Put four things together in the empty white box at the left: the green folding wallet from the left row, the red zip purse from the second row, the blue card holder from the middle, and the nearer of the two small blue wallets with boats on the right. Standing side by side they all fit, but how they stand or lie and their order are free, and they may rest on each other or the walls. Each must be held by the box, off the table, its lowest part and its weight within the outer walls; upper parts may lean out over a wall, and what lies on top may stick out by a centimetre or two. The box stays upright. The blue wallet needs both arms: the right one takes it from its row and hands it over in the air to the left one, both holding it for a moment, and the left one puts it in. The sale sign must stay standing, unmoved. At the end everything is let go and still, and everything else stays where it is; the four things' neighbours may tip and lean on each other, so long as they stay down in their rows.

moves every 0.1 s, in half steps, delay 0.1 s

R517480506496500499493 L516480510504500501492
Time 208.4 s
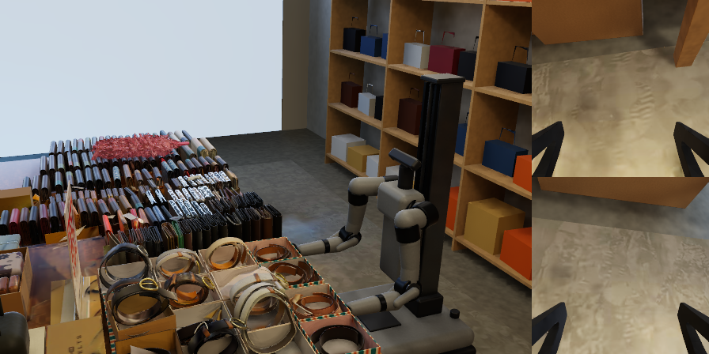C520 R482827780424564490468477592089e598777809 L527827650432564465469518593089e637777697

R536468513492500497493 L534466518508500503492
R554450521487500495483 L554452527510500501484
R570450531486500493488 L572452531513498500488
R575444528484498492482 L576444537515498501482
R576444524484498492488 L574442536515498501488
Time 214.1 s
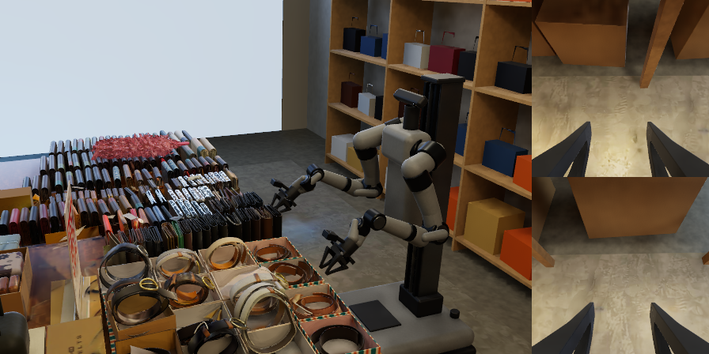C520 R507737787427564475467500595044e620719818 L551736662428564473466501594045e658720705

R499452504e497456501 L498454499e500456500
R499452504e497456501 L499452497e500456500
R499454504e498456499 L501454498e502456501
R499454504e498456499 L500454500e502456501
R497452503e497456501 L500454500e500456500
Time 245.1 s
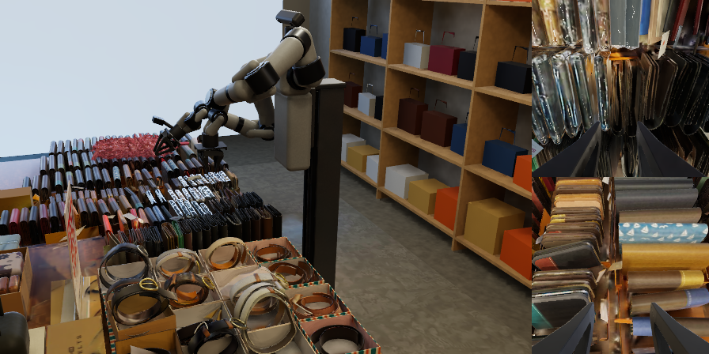C520 R391663761427564476469500595044e504645791 L452661700499600502593501536029e495574646

L493540622
L494542620497502495500
L493540622497502497500
L493538622e454560611
L495540597497502497500e463528599
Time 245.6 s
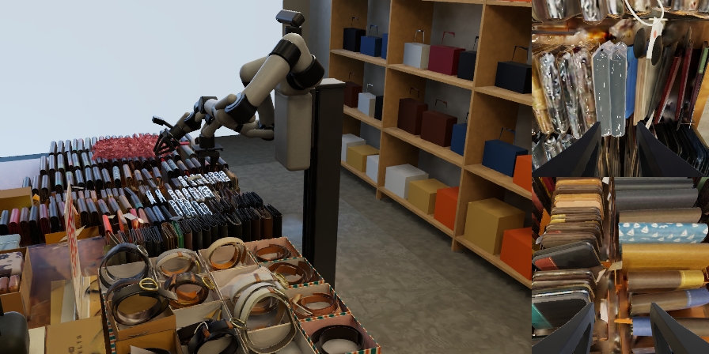C520 R391663761427564476469500595044e504645791 L447672730500600501593500537029e481596666

L495540572494502500500
L501550547494502498500
L509558524494502494500e489500553
L505552510493502496500e489490540
L503540505495502496500
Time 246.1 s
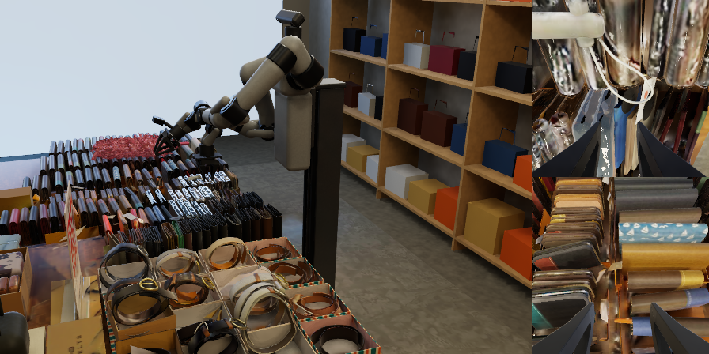C520 R391663762427564476469500595044e504645791 L445685738500600494593502536029e476601682

L506530508
L507524504
L513512494
L516504484
L515498482e500482481
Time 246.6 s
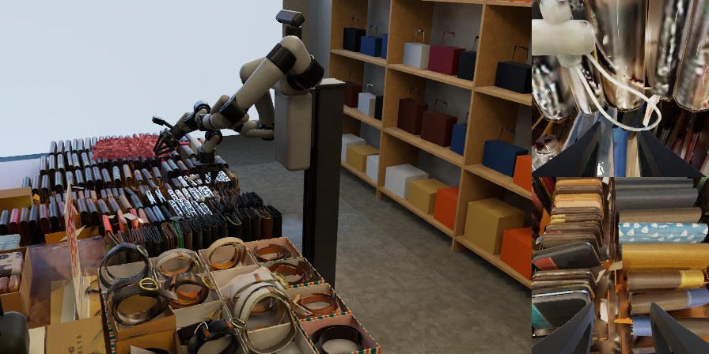C520 R391663762427564476469500595044e504645791 L446690739501600493594501535029e476600685

L514500471e498478480
L508496477
L508496484
L509504491
L508508494
